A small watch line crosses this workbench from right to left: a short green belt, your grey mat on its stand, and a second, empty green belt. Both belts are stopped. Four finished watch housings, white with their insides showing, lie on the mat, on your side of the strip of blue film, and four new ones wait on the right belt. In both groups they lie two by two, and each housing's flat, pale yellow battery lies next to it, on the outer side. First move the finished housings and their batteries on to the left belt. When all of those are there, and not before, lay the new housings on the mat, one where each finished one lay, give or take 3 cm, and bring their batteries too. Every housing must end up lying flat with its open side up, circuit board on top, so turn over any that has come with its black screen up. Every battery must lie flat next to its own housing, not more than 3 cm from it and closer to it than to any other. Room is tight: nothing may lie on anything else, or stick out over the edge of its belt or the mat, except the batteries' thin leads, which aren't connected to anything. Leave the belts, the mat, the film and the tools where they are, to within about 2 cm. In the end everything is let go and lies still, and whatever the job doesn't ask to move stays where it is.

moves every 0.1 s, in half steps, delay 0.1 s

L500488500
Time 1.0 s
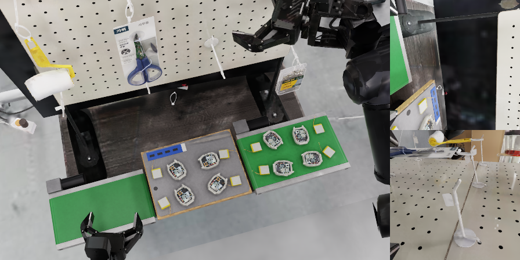C565 R514652381406514531529487595106e592682294 L449765318503524597600499497107e470721187

L500478500
L506458500498498499500e475496477
L512444501494496498500e469494471
L546458506483486495460
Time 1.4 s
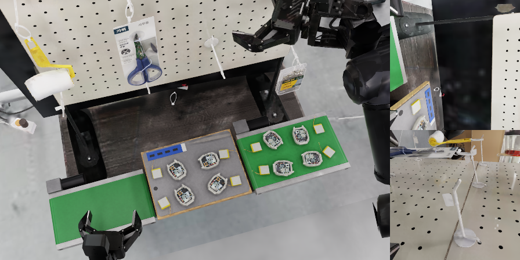C565 R514652381406514531529487595106e592682294 L448759318501526597600498499107e469721185

L574480510470472490460
L608488515459462485460e521508545
L623486521455456483480e501514587
L634484526450456484492
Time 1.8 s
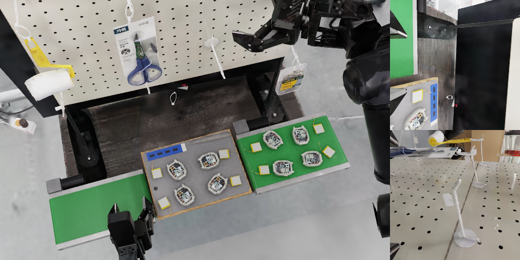C565 R514652381406514531529487595106e592682294 L461758319482550584597493525063e472721189

L642486526445452483500e480500671
L630488523444456487500e466486684
L624490517443458489500e467470688
L586494511456470494500e473470644
